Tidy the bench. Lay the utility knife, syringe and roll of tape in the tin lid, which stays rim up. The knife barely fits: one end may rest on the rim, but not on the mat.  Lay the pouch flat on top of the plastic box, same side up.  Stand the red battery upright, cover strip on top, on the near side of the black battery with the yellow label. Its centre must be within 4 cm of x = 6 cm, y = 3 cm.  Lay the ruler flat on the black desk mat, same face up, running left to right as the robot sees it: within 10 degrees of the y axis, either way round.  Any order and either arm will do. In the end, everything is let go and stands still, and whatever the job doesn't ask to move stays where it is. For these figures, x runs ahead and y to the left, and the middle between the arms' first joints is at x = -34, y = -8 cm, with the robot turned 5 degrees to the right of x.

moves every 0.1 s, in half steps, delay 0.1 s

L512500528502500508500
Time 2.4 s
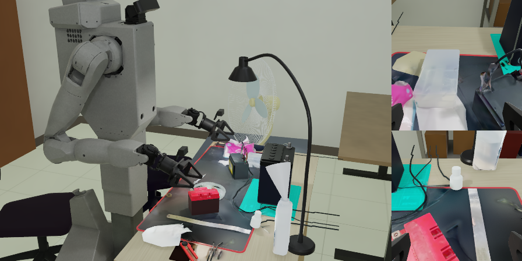C520 R503691622587535466464499407090e356681684 L545691742588537470467500405089e394681790

L521500554505500515500
L540494593510498522500
L551488611511500525500
L557488615512500528500
L557494615513500529500
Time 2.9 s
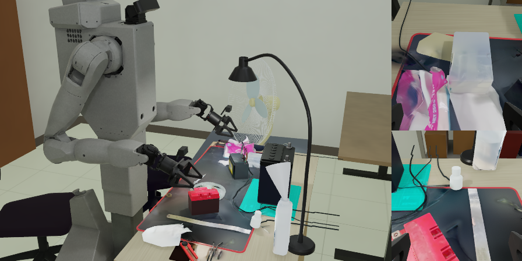C520 R503691622587535466464499407090e356681684 L553692765578557474469499405089e405682799

L560514610512502530494e611468654
L564526608514502531494e629410734
L570560606515502537500e644386743
L580592624520502549500e671366742
L584604633522498550500e679356729
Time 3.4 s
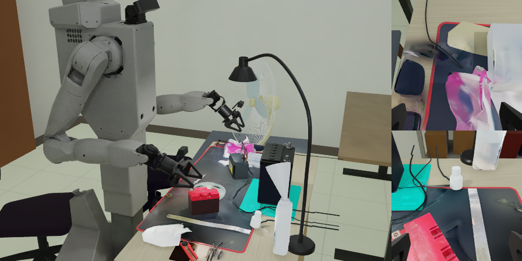C520 R503691622587535466464499407090e356681684 L562694777569567474468497405083e421679817

L588604633523498551500e681358704
L577586622521498543500e659372671
L569564611519496535500e636390639
L558546599519496527500e610406609
L543530581516496521500e582426581
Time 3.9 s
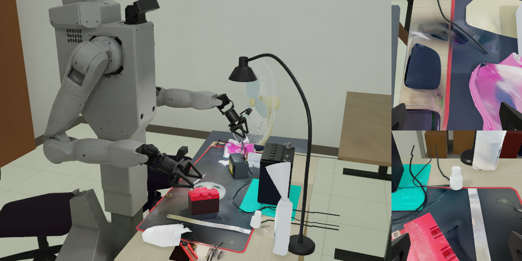C520 R503691622587535466464499407090e356681684 L569707787556580478468496405083e436668837

L530516559512496512500e556448554
L519502535509498505500e529470529
L507496509
L498500492
L497502494
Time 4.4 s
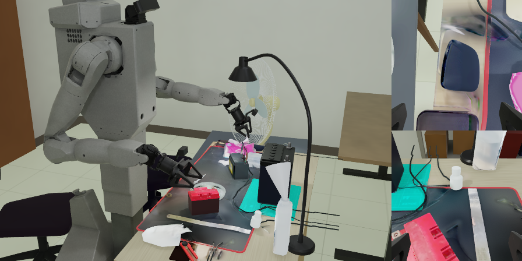C520 R503691622587535466464499407090e356681684 L574709796552584484470501405083e445660846

L498498496
L498498496
hold
hold
hold
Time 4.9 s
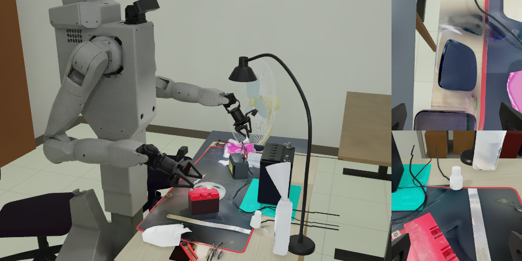C520 R503691622587535467464499407090e356681684 L573709795552584484470501405083e447660846

L517516491500504500495
L535532484500506500495
L554550479500506500495e572476508
L572550484500506496500e585472506
L565536496503504495500
L553526508503500495500
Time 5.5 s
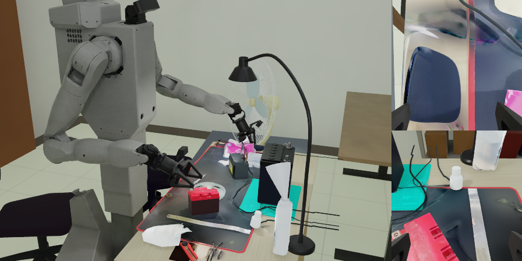C520 R503691622587535467464499407090e356681684 L582722789549585480463499407076e457657846

L524522503e527488502
L504518498e518482513
L493516500
L494518506
L494518506502500501495
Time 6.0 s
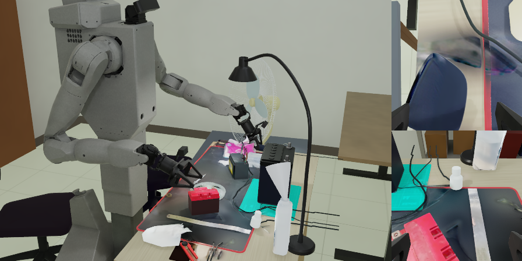C520 R503691622587535467464499407090e356681684 L587723789552583480464500407076e463655846

L492516505502500501495e504490509
L489516503501500503492e504490509
L487514502500500504492
L487516502500500504492
L487516499499500506492
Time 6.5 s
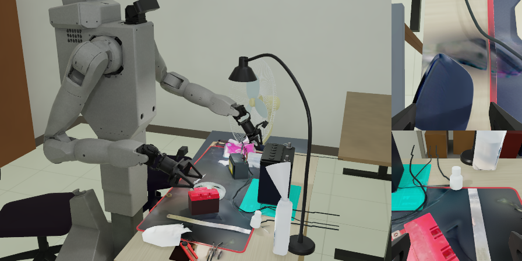C520 R503691622587535467464499407090e356681684 L588723790554582481465502407063e464654846

L488514497500500504492
L488512497498500503492
L489512496498500503492
L490512497500500504492
L490510497500502504492
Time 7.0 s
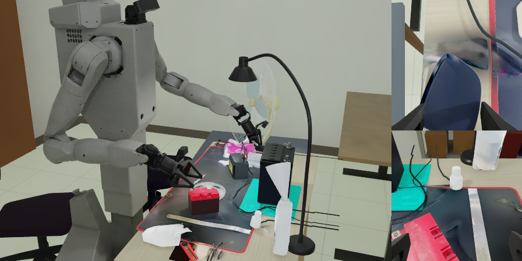C520 R503691622587535467464499407090e356681684 L588724790553583481465502406046e464654846

L490510497501502503492
L492508498499500502493
L494508499
L494508499
L494508499
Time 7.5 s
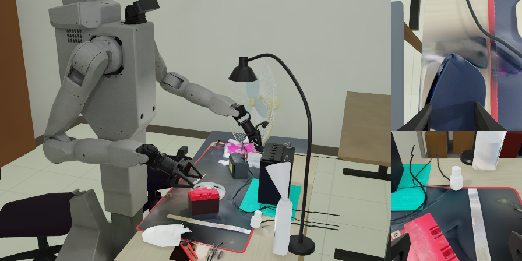C520 R503691622587535467464499407090e356681684 L588724789553583481465501406037e464654847

L494508499
L494508499
L493508500
L493506500
L494508499
L494508499
L494506499
L494506499
L494506499
L493506500
L494506499
L494508499
L496508500
L495506501
L496490500501502503518
L496474500501502503518
L505462503502514501526
L522450510503524495517e543426546
L536442517505528491518e554414546
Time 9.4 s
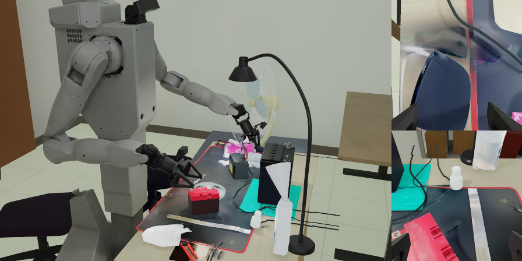C520 R503691622587535467464499407090e356681684 L583723786545585473455496411069e465650849

L548438521506528490511e555420537
L552442522505514487506
L551448516504502486500
L535464504500500488500
L527474502502500489500
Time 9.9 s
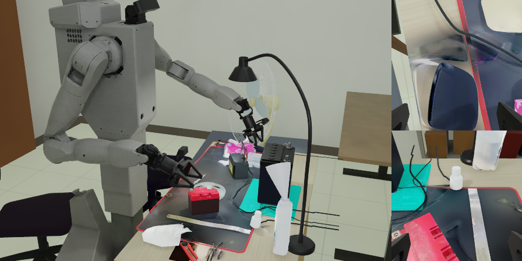C520 R503691622587535467464499407090e356681684 L586718788542585469445497417079e472640855

L524476503501500491500
L526472504501500491500
L520480505502500492500
L512486503
L511488502
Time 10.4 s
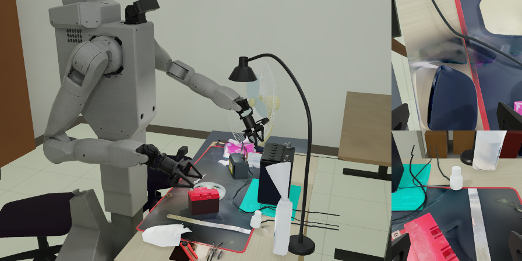C520 R503691622587535467464499407090e356681684 L587718788543585469444498417079e472640855

L506492501
L503496502
hold
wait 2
L502518497
L504534493
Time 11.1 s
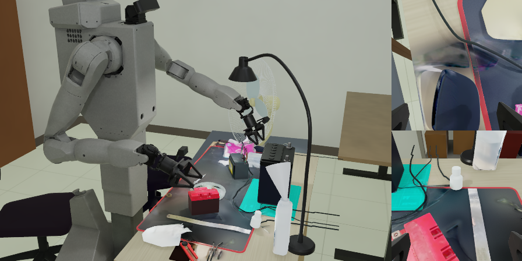C520 R503691622587535467464499407090e356681684 L588717788545584470444500417079e472640854

L505542491499502502500
L497546485
L500534488
L501522494
L500516496e508498498
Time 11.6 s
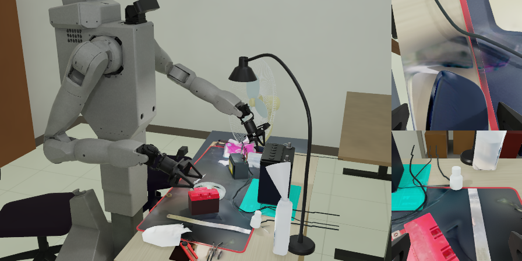C520 R503691622587535467464499407090e356681684 L589725787544584470444500417079e473644851

L499514497e507496500
L499506497
L500500500
L500500500500500500500
hold
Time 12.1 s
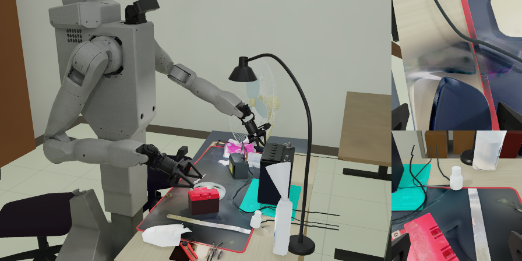C520 R503691622587535467464499407090e356681684 L590725787545584469444500417079e474644851

L496504500
L490506497499500502495
L482510494498498503495
L485508494498498503495
L489508498501500503495
L496504500502500501495
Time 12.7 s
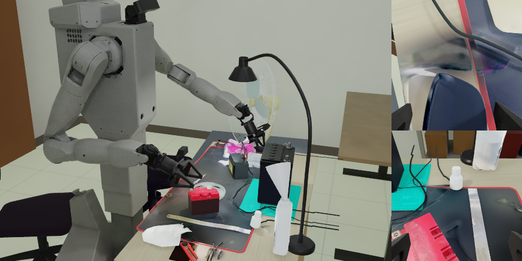C520 R503691622587535467464499407090e356681684 L589726787545584469444500417072e473644851

L497504501499500502495
L496504500499500502495
L496504500502500501495
L498502499500500500495
L498500499499500502495
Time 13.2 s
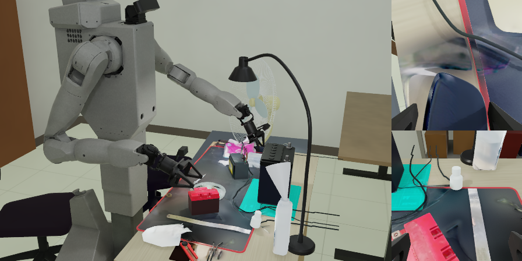C520 R503691622587535467464499407090e356681684 L589726787545584470444500417061e473644851

L498502499499500502495
L499502502500500500495
L500500500500500500495
L500500500500500500495
L500500500500500500495
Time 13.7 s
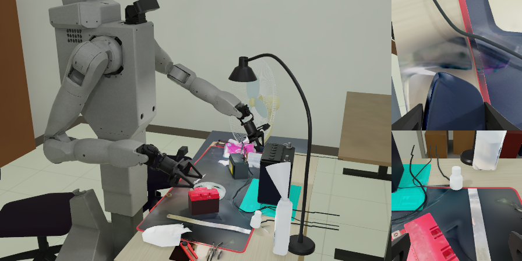C520 R503691622587535467464499407090e356681684 L589726787545584470444500417051e473644851

hold
hold
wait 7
L500482500
L501464498
L502456497
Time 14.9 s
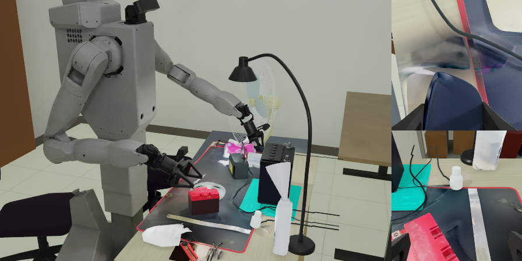C520 R503691622587535467464499407090e356681684 L588724786544584470444500417048e473643852

L506450501
L504468505
L501488505
L498502503
L498502503
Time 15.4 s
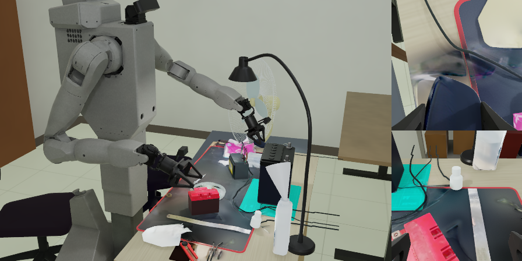C520 R503691622587535467464499407090e356681684 L589717786545584469444499417048e473640854

hold
hold
hold
hold
hold
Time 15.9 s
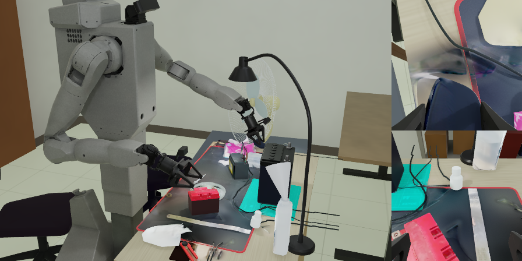C520 R503691622587535467464499407090e356681684 L589717786545584469444499417048e473640854

hold
hold
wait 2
L501514503500494500500
L501526505500490500500
L497536505499490502500
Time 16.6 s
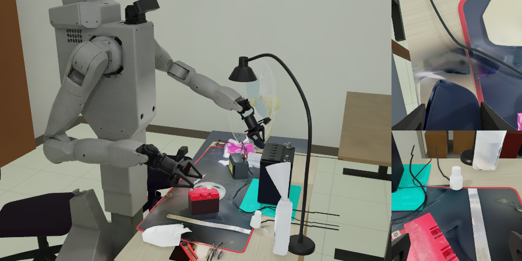C520 R503691622587535467464499407090e356681684 L590719788546584472447501415048e473641853

L496534500497490501500
L498522499500494500500
L499514497e506496501
L501504498498500499508e509490505
L506496501498500499508
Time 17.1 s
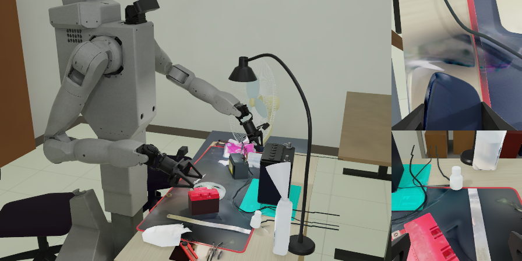C520 R503691622587535467464499407090e356681684 L588725787546584473451499413050e472644851

L505496503501500498505
L504496500
L503496499
L503496499
L505504499
L505512499
L509512496
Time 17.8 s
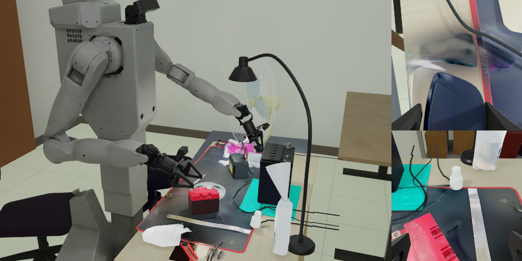C520 R503691622587535467464499407090e356681684 L589725789547584474451500413055e472644851

L504514493
L501510491
L501506494
L500506496e507494500
L499506495e506494501
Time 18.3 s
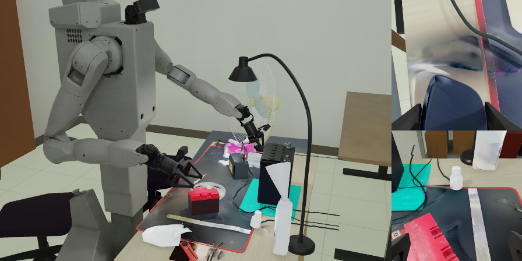C520 R503691622587535467464499407090e356681684 L590727788547584474451501413055e473645850

L499504497
hold
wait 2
L498502499499500502495
L498502499499500502495
L498502499500500500495
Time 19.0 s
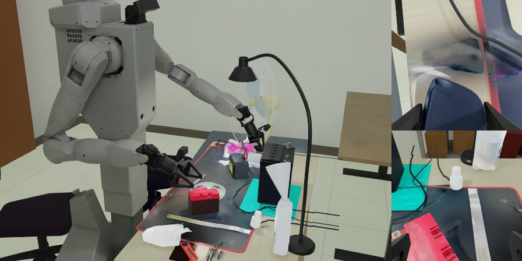C520 R503691622587535467464499407090e356681684 L590727788548584474451501413052e474644850

L496502495499500502495
L496502495499500502495
L498502496499500502495
L498502496500500500495
L498502496500500500495
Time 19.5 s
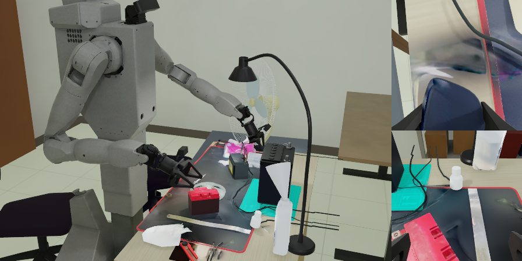C520 R503691622587535467464499407090e356681684 L591727789548584474451501413048e474644850

L497502498499500502508
hold
hold
hold
L499472497
L501442498
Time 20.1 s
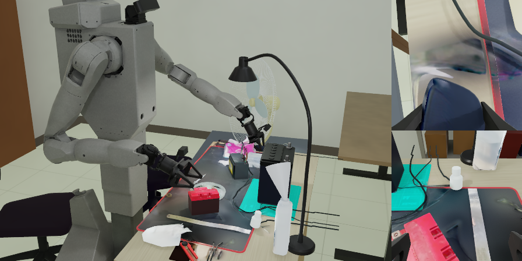C520 R503691622587535467464499407090e356681684 L590727788546585473452499413048e474643851

L511396486
L523366485504500493500
L524376447504498493500
L521396410503498495500
L511432374e543534451
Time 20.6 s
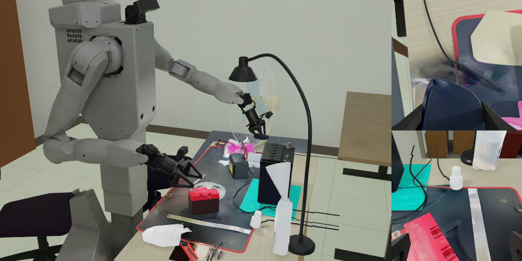C520 R503691622587535467464499407090e356681684 L591703777546585476453501412048e477641850

L500454354498500496500e547542437
L498480362500496496500
L499494360499496495500
L494522376499496495500
L487546392e529536436
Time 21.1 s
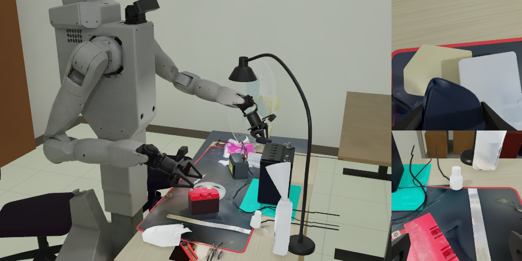C520 R503691622587535467464499407090e356681684 L587703744546585474453498412048e484653836

L494550439e528502472
L514534492
L546500532504492489500
L538494530503494490500
L519498516503496495500e523468516
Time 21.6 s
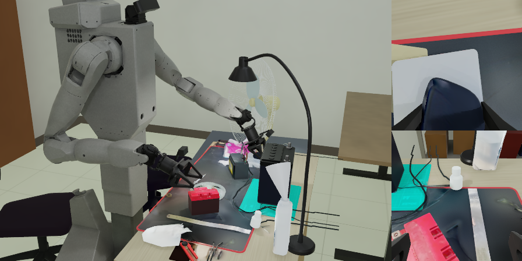C520 R503691622587535467464499407090e356681684 L584715735545585474454498411048e487656829

L514498511e528464519
L519490516501498498528
L519492523502498497528
L515492518502498497517
L516492516503498495500
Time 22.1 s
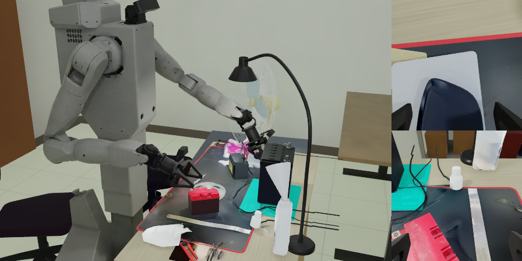C520 R503691622587535467464499407090e356681684 L584715734545585473453497412075e490653831

L515492518503496495500
L515494518503496495500
L509496512
L507498509
L504498505
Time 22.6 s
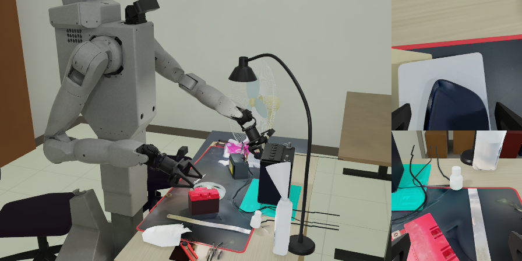C520 R503691622587535467464499407090e356681684 L585714735546585474454498411075e490652831

L503498502
hold
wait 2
R481508470508516510500 L494476503
R459516439517534519500 L487454506
R444520414524548526500 L468424516
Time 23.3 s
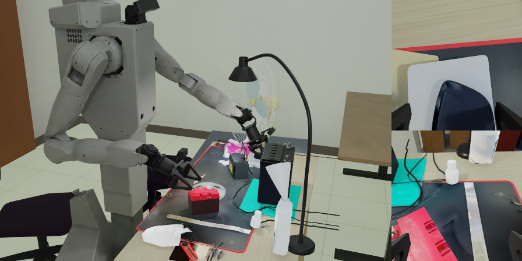C520 R498695616580545459454500411090e360682686 L585710736548584475455499411075e489650834

R445516416527550525500e572518535 L453410525e497436563
R447516413527552525500e589522522 L430418535e491420578
R446516410526550527500 L421422547
R451510413522546525500 L436436541
R465516433523538520500e504518368 L447460531
